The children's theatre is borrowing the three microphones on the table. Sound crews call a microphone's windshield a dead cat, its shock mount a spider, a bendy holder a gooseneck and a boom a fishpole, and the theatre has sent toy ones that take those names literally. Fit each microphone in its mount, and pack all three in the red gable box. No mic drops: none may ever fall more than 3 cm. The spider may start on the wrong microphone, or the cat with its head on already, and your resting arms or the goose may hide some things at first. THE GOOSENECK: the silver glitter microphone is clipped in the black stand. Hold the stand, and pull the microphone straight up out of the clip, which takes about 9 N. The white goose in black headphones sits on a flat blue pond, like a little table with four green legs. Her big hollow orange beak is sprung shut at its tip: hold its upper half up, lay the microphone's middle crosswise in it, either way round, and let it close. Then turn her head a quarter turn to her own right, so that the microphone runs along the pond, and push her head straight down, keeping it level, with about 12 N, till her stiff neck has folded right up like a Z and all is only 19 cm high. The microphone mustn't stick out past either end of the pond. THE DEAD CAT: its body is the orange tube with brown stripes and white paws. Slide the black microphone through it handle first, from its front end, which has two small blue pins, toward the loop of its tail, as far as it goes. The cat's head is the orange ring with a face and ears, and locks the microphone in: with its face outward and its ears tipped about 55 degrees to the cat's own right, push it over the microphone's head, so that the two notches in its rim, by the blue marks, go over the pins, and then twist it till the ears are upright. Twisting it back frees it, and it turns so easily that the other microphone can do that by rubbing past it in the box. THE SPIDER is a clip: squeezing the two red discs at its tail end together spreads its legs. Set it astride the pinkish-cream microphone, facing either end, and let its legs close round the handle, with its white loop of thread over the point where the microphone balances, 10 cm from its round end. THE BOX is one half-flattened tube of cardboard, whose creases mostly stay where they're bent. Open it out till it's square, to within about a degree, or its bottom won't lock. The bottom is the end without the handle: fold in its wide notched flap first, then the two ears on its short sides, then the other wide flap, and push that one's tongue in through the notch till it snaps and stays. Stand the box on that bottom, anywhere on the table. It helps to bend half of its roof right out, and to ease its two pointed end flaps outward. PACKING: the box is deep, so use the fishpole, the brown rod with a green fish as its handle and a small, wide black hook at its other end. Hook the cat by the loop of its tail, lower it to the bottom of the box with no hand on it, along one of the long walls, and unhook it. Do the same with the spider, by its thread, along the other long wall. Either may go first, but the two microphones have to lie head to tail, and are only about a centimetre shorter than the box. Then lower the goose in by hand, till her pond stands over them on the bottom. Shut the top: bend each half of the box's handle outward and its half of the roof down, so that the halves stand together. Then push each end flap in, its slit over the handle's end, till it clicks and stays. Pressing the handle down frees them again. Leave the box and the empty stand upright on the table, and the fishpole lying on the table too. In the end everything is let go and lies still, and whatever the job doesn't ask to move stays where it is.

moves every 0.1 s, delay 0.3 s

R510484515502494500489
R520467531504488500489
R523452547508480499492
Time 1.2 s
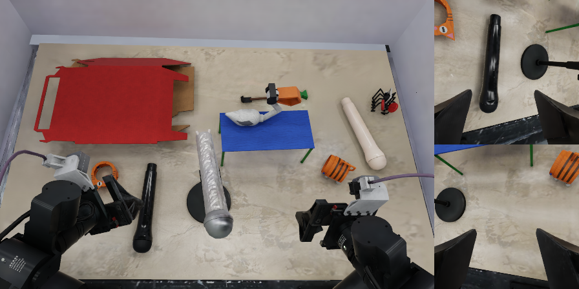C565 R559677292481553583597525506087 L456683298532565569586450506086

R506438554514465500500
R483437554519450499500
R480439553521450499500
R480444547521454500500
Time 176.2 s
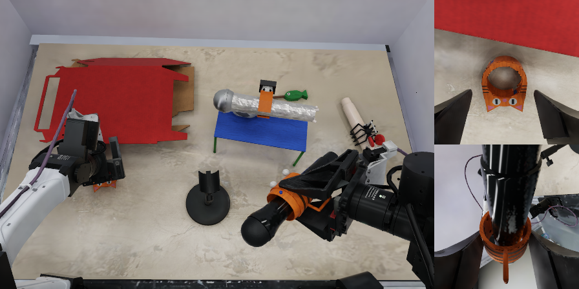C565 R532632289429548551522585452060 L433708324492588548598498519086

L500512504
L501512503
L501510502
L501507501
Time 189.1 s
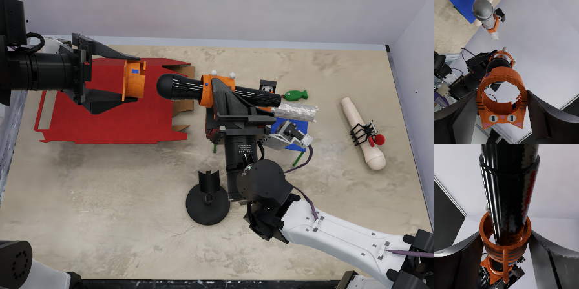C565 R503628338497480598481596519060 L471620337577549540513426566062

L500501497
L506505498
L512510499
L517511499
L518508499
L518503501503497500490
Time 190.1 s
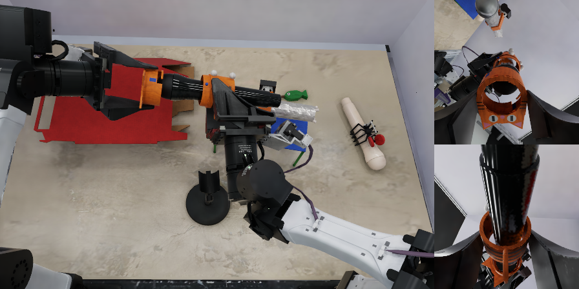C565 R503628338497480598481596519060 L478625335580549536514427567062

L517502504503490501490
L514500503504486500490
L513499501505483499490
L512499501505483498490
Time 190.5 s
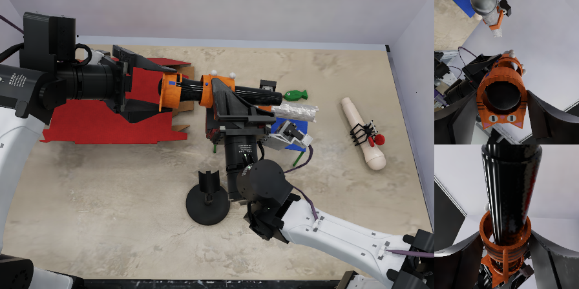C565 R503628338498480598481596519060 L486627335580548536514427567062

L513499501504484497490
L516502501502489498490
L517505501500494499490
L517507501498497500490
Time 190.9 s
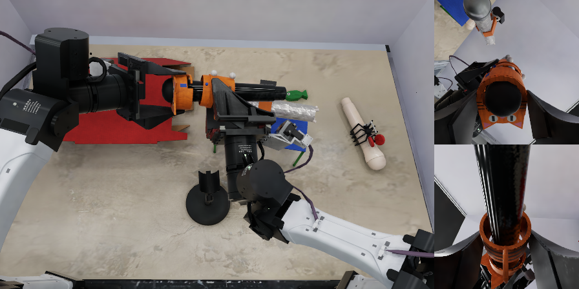C565 R503628338498480598481596519060 L490628335575545549504424565062

L516509501
L514504503498500500490
R497502499 L513500505499501500490
R496503498 L511501505
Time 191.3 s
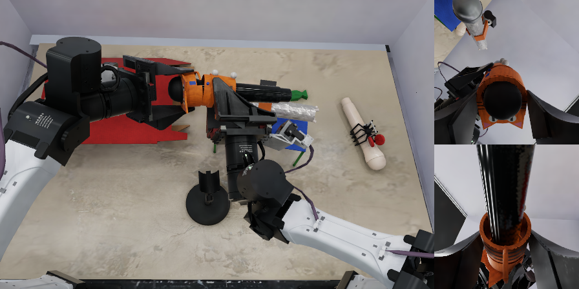C565 R504627338498480598480596519060 L494627337571543556498422563062

R496503499 L510502505498503501490
R494502497 L507504503497506502490
R493502497 L504506502496510503490
R492502496501497499490 L504505501496513504490
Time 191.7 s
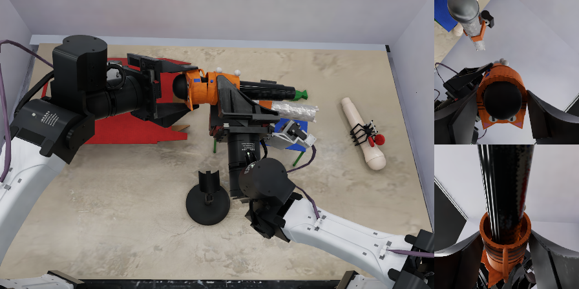C565 R506627339501480598480596520060 L496627338571543556497422563062

R491502496501496499490 L505505500496515504490
R491502496501496499490 L506506498497514504490
R490503496501496499490 L507507496497513503490
R491503496500496499490 L506507496498509503490
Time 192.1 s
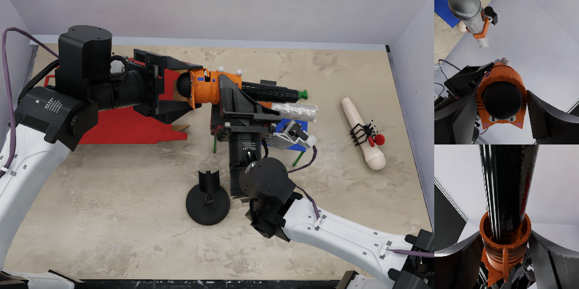C565 R506627340502480598480596520060 L497627338575545548504424565062

R491503496500497499490 L506506495499506503490
R491503496500497499490 L505507495499504503490
R491503496500497499490 L504506495498503503490
R491503496500497499490 L503506496498503503490
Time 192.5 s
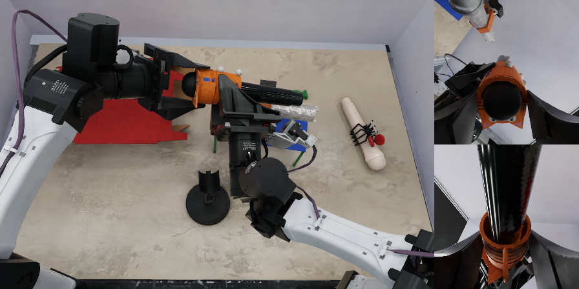C565 R506627339502480598480596520060 L500627338579547540511425566062

R492503496500497499490 L503506497498503503490
R493503497500497499490 L502507497499503502490
R493503498 L502507498499502502490
R493503498 L502507498499502502490
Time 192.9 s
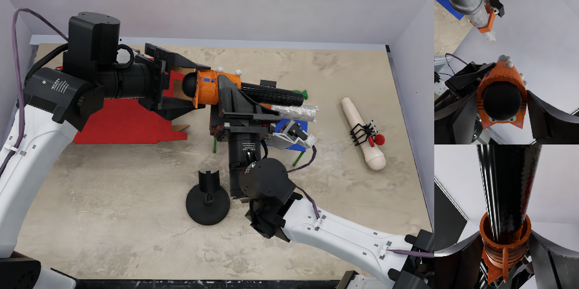C565 R506627339501480598480596520060 L500627338579547539512426566062

R493503497 L502506498499502502490
R493503497 L502506498499502502490
R493503498 L502506498499502502490
R493503498 L502507498499502502490
R493503498 L503507498499502502490
R493503497 L502506498499502502490
R493503498 L502506498499502502490
R493503498 L502507498499502502490
R493503498 L502506498499502502490
R493503498 L502507498499502502490
R493503498 L502507498499502502490
R494503498 L502506498499502502490
R494503498 L502506498499502502490
R490499495501495499490 L505504496499504502490
R486495493501493499490 L508502494499505503490
R486495494501493499490 L507502494499505503490
R486495494501493498490 L507503495499505502490
R486496494501493498490 L507504495499504501490
R486497494501493498490 L507505495499504501490
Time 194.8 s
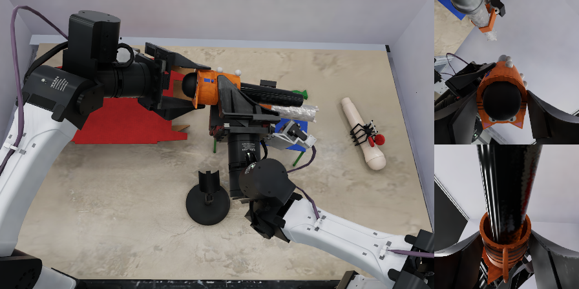C565 R506627339501480598479596520060 L500627338579549538514426565062

R487497494501493498490 L507504495507505501490
R486497494501493498490 L507503496516506501490
R486497494501493497490 L507504496522507501490
R486497494501493497490 L507504495526508501490
R486497494501493497490 L507503495527508502490
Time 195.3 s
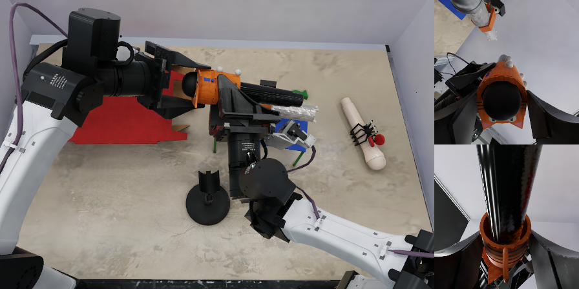C565 R506626339501480598479596520060 L500627338579548538515425564062

R487497494501493497490 L507503494527508502490
R487496494501494498490 L507503494527509502490
R487496494501494498490 L508503492527510501490
R488497494501494498490 L508503492528511501490
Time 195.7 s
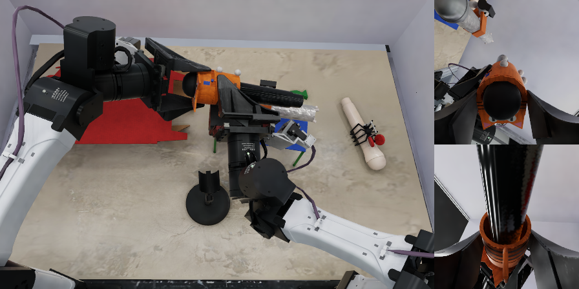C565 R505626339501480598479596520060 L500627338581539544516413547062

R487496494501494498490 L507503491528511501490
R488496494501494498490 L506503492528511501490
R488496494501494498490 L506503492528511501490
R488496494501494498490 L505503493527510502490
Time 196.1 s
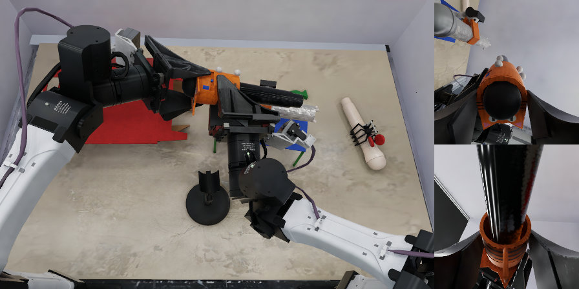C565 R505627339501480598479596520060 L500626338583528549518405524062

R488496494501494498490 L504503493528510502490
R488496494501494498490 L503503493528509502490
R488496494502494498490 L502503494528509502490
R488495494502494498490 L503503494529509502490
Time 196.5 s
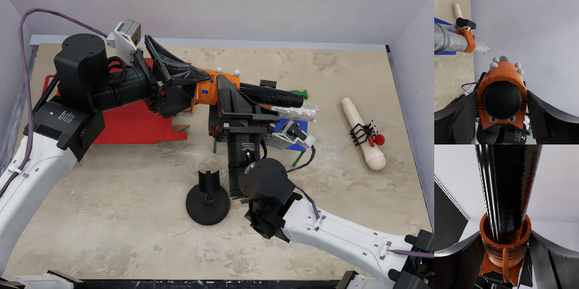C565 R505627339501480598479596520060 L500626338585517549519402501062

R489494494502494498490 L503502494529509502490
R489495494502494498490 L503503494523507502490
R489495494502494498490 L503503494517505502490
R489494494502494500490 L504502494516505503490
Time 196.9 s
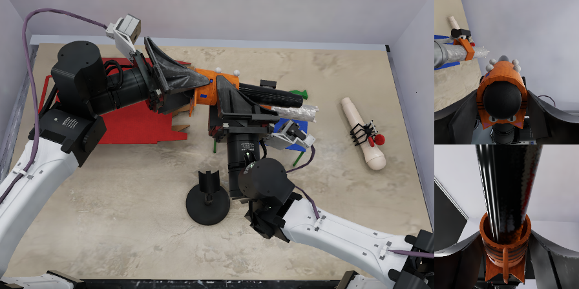C565 R505627339500480598479596519060 L500626338588506547518404478062

R489494494502494500490 L504502494515504503490
R493494496501496501490 L503501496514503503490
R496494497501497501490 L502501497512502503490
R499494498501499501490 L501500498511501503490
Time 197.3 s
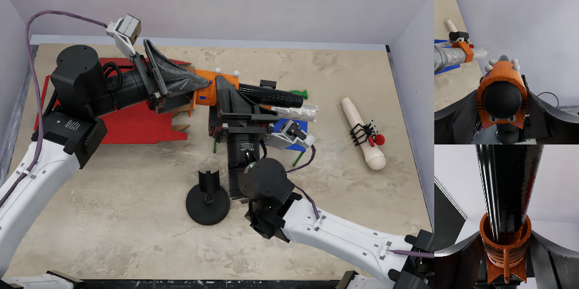C565 R505627339500480598481596519060 L499627338589503546517405474062

R501495499501500502490 L501499498510501503490
R502495500 L500499499510500503490
R503497500500501502490 L501498499509500503490
R504499501 L503498500508500503490
R504499501 L503498500508500503490
R504499501 L502498500508500503490
R504499501 L502498500508500503490
R504499501 L502497500508500503490
R504499501 L503498500508500503490
R504499501 L503498500508500503490
R504500501 L502498500508500503490
R504499501 L502498500508500503490
R504499501 L502498500508500503490
R504499501 L502498500508500503490
R504499500 L502498500508500503490
R504499500 L502498500508500503490
R503500500 L500502500502500501521
R503500501 L497507500496501500521
R503499500 L497507500494501499518
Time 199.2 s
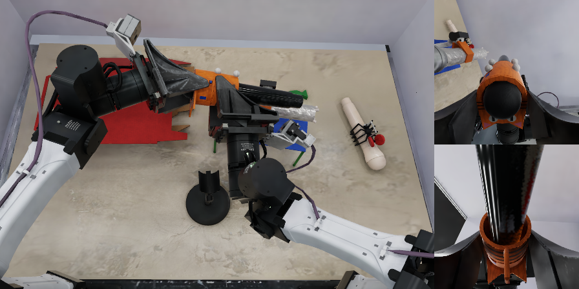C565 R505627339500480598481596519060 L499627338589503546517405474062

R505500501 L494506503491499498500
R506501501500504500490 L493506505491497497500
R507501502500504499490 L493506506491497498500
R507501502500504500490 L479502505492497498500
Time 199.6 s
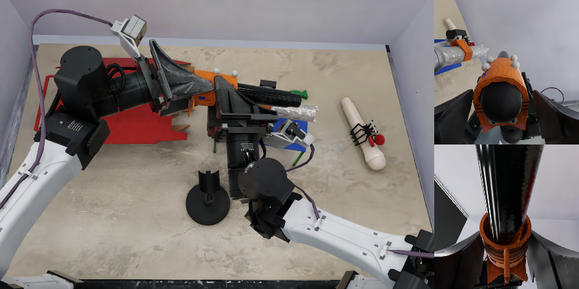C565 R504627339498480598479596519060 L501627336590503543518407469082

R507502502500504499490 L465498503492497498500
R506502502499504499490 L453493503494497498500
R506502502499504499490 L448486501495497497500
R520509503493502497490 L448484499497496498500
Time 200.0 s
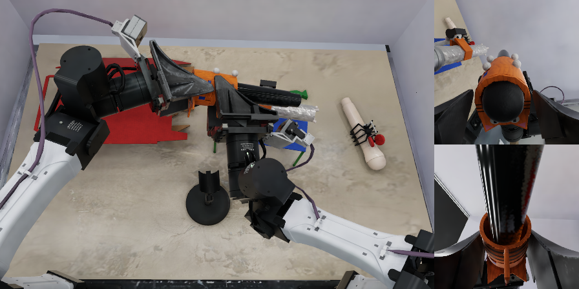C565 R504626339498479598479596520060 L500627336591503542518407468082

R534515504486501496490 L449485500497494499500
R539518505484501495490 L457488501497494499500
R542523503481501494490 L459496506497491501500
R534535501479500493490 L460504510498488503500
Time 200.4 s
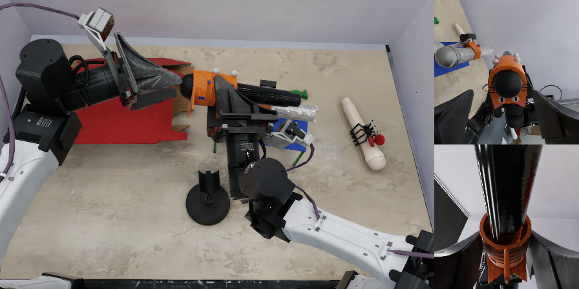C565 R504627338497481598479596518060 L486625338589503545520408467082

R527549499475499490490 L457510514499485505500
R526549497475499490490 L454515516499483506460
R528545495476500490490 L453520517498481507460
R529539494478501491490 L452525519497480507460
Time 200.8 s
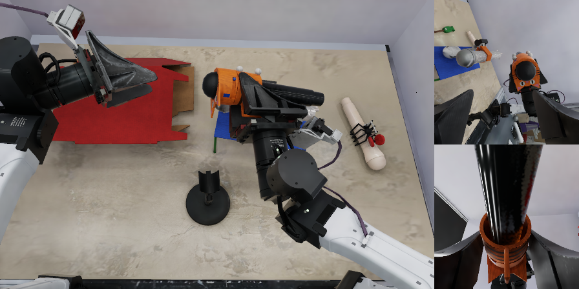C565 R515625337493492599477597506060 L475626341586505552526410466082

R524529496484502493490 L462523514495483505468
R523525496485503493490 L462527515493483505473
R524522495485503494490 L461529516493483505486
R527522493484503494490 L455533518493481506500
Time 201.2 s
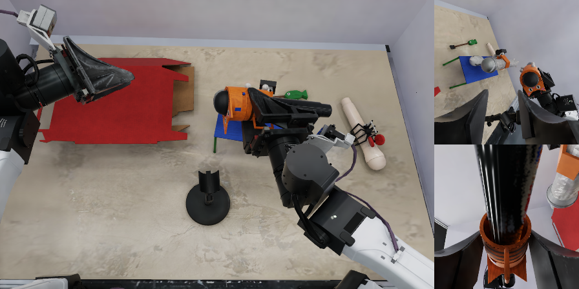C565 R520634334488513598483597485060 L464629346578509562539415464033

R526516495488504495490 L460530516492483504500
R526516493488503494490 L459533516492483505500
R525518492487503494490 L458536517491483506500
R527521491485503493490 L453542520491482507500
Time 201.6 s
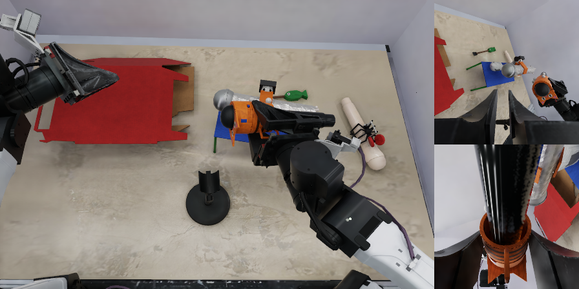C565 R523641331485528595488594470060 L455635350570514570550420466013

R525516493488503494490 L458540518490483504500
R524518491487503493490 L456540518490483505500
R524521489486502493490 L454537517491483506500
R526523487485502492490 L449536519492481508500
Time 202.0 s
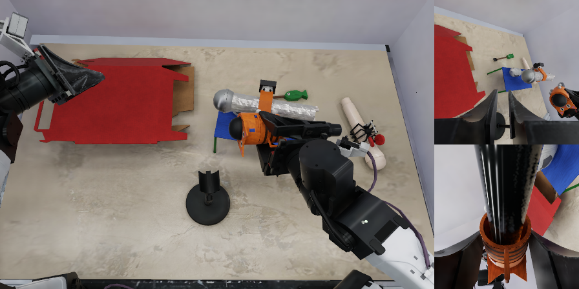C565 R527646327483541589491590457060 L446640354560520577562427471013

R527525485484501491490 L445536521493481510500
R526526483484500490490 L445533521493481511500
R524526482484499490490 L445529520494481511500
R523528481484499489490 L445527520494481511500
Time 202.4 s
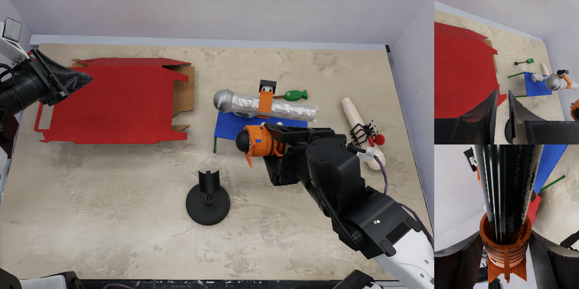C565 R531652323482554582495583444060 L436649359550527582572434479013

R523529480484498489490 L444526519495482511500
R523529480484498489490 L444527518494482511500
R520522486488499490490 L454521513495484507500
R520522485488499489490 L455522512494485507500
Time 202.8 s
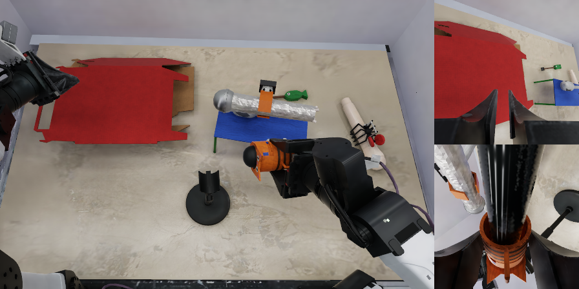C565 R535659317481568571500572430060 L425658364536536586583445488013

R519524484487498489490 L454522512495485508500
R520528481485498489490 L448525515494484510500
R519525486488498489490 L454522511494484506500
R519528483487498489490 L454523511494484507500
